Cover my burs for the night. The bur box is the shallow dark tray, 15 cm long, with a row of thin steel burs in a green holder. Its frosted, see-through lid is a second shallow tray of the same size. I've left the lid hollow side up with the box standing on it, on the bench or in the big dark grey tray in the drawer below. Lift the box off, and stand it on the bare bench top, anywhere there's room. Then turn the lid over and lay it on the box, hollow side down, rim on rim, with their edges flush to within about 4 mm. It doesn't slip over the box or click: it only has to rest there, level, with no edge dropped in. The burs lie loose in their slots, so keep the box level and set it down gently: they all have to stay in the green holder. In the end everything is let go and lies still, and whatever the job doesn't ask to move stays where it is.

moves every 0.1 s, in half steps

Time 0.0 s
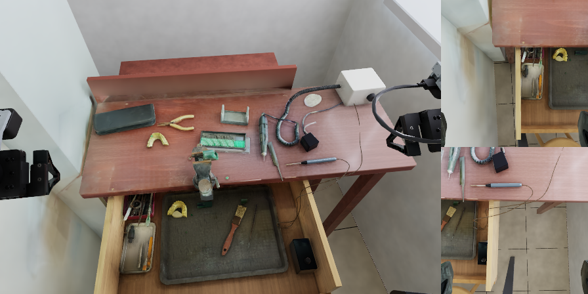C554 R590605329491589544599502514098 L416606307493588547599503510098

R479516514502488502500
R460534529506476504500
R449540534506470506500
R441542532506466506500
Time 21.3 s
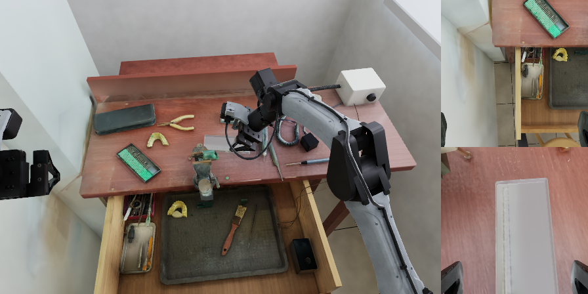C554 R509672382443582504509501600083 L416606307493588547599503510098

R500504500501492508500
R500502500501492508500
R500500500501492508500
R500496500501494508500
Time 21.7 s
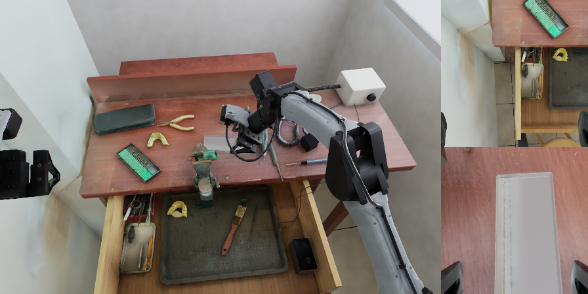C554 R509674382444583503508501600083 L416606307493588547599503510098

R500490500501496508500
R500486502501496510500
R500486500501496508500
R500486500501496508500
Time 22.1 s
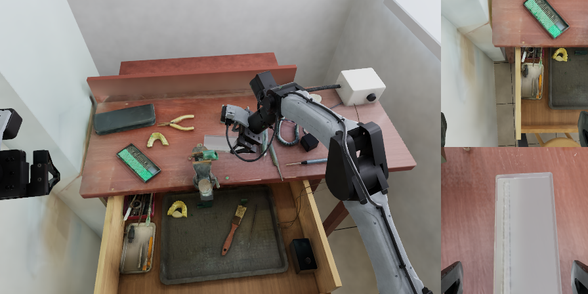C554 R509674382443582503507501600083 L416606307493588547599503510098

R500488500501496508500
R498486500502496506500
R498486500
R498486500
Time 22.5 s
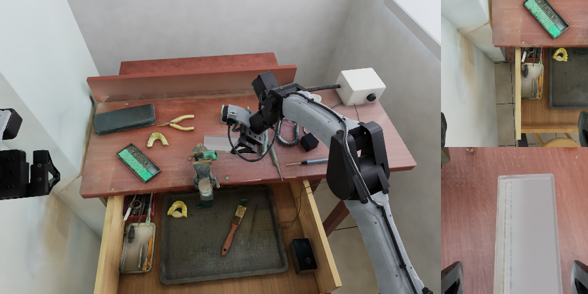C554 R509674382441580502505502600083 L416606307493588547599503510098

R498488500
R500488502
R500490502
R500490502
R500490502
R500490502
R500490502
R500490502
R500490502
R500490502
R500490502
R498502506
R497514512502502500500
R497524514
R495536518502504500500
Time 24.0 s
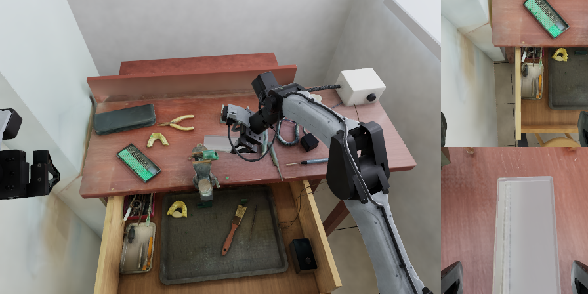C554 R509674382440580503505500600083 L416606307493588547599503510098

R495542516
R497550510
R500556506494504496500
R502560502492504495500
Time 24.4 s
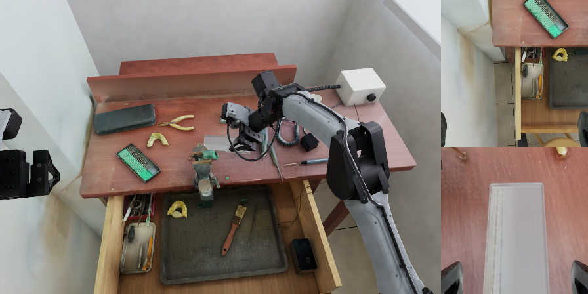C554 R508673384439579505505497600083 L416606307493588547599503510098

R502560502492504495500
R502562502492504495500
R502562500490504495490
R502562498490504495490
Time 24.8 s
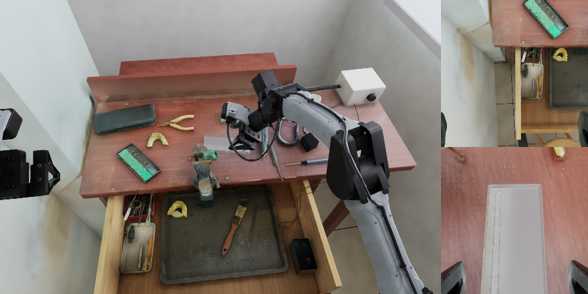C554 R508673384438579506505497600077 L416606307493588547599503510098

R504562498490504495488
R504562498490504495492
R504554496490502495490
R504534498494502496493
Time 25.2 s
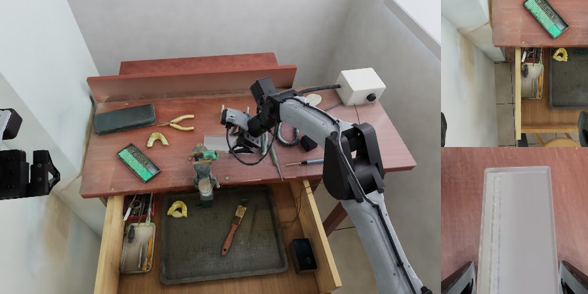C554 R508680384440580503506501600063 L416606307493588547599503510098

R502510502500500498490
R500496504502500500493
R500496504502500500490
R500496504502500500490
